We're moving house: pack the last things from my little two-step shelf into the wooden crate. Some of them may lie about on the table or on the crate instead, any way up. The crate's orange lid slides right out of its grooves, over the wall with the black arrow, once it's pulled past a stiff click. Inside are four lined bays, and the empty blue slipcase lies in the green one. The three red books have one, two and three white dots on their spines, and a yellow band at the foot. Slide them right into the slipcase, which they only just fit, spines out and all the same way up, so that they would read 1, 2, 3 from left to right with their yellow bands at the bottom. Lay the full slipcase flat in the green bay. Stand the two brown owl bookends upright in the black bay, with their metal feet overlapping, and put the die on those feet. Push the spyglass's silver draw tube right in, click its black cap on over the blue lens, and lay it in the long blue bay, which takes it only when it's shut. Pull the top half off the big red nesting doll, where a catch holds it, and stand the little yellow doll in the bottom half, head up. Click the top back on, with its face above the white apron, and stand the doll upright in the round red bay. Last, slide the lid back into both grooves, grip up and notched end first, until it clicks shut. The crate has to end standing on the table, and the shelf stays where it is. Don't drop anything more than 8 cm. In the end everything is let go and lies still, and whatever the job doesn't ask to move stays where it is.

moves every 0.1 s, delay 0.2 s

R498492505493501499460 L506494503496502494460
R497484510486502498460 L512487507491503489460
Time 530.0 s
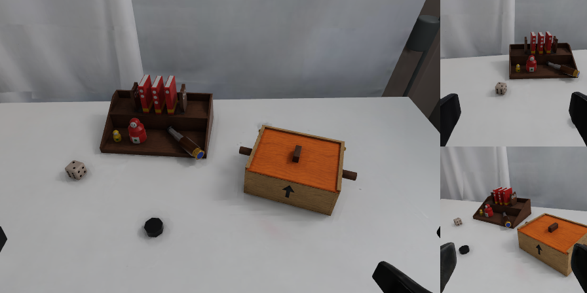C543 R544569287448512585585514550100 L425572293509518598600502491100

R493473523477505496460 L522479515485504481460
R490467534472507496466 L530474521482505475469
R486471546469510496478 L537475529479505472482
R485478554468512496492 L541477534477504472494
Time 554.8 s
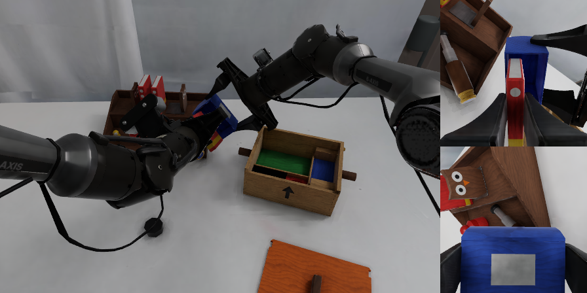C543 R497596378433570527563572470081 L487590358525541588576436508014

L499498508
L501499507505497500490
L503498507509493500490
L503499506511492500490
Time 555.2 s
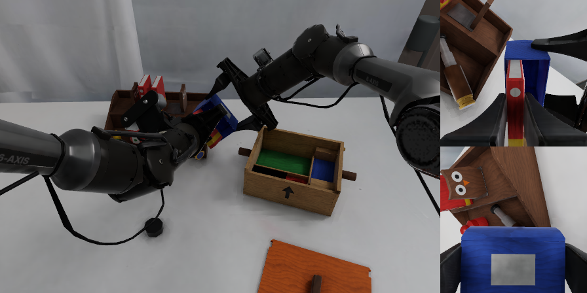C543 R497596378433570527563572469081 L487590360524541588577436508014

L504499505511492499490
L502498504508493499490
L501498505506494499490
L499499506504496499490
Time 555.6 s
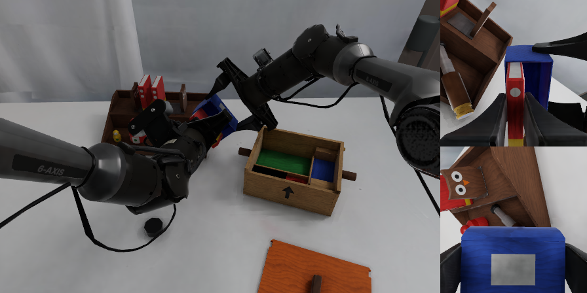C543 R497596378433570527563572469081 L488592362518533593577437507014

L499499507503497499490
L499500507
L500501508501499500490
L501501508
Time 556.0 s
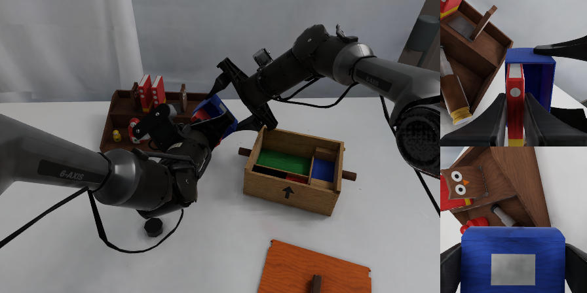C543 R497596378433570526563572469081 L489593364516530594577436508014

L500501506
L501501506
L501502506
L501502507
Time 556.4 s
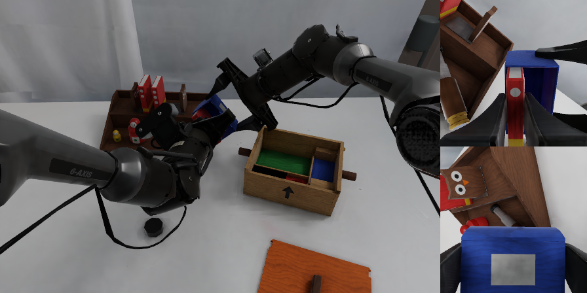C543 R497596378433570526563572469081 L489594366515530594576436508014

L501501504
L500500502
hold
hold
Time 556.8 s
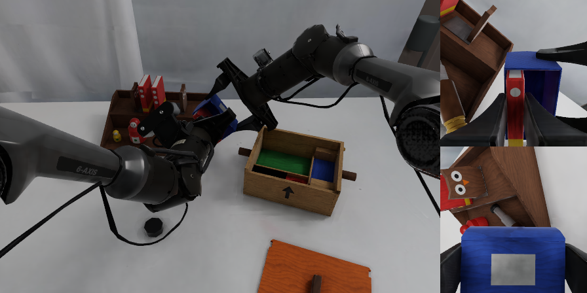C543 R497596378433570526563572469081 L489594367515530594576436508014

L500500501500501501514
L500500501500501501507
hold
hold
hold
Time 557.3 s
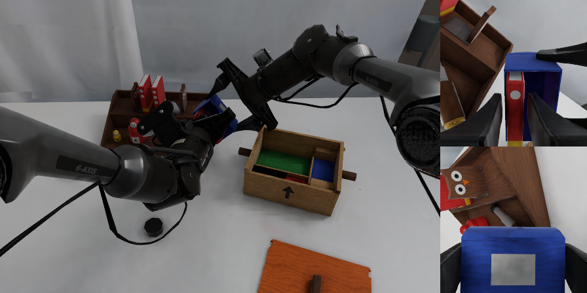C543 R497596378433570526563572469081 L489594368515530594577436508022

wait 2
L499496492501499499500
L498492484501498498500
L496491482501498498500
L497489482501498498500
L497492488501498498500
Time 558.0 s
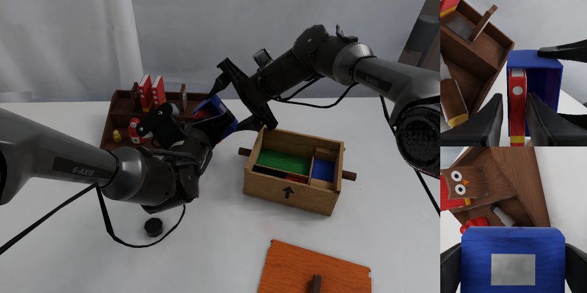C543 R497596378433570526563572469081 L489594366515530594577437508021

L497494493501498498500
L497496496501498498478
L497496497501498498478
L498499503501499499492
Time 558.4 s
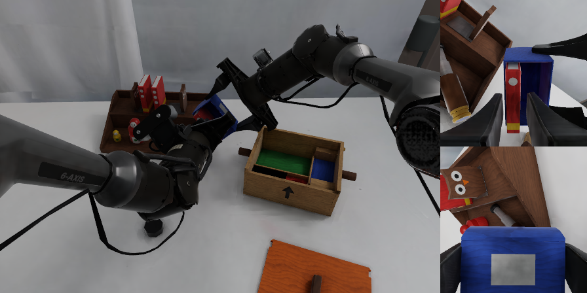C543 R497596378433570526563572469081 L489593363516530594577436508014

L499503508500499500500
L499504511
L501504512
L500506512
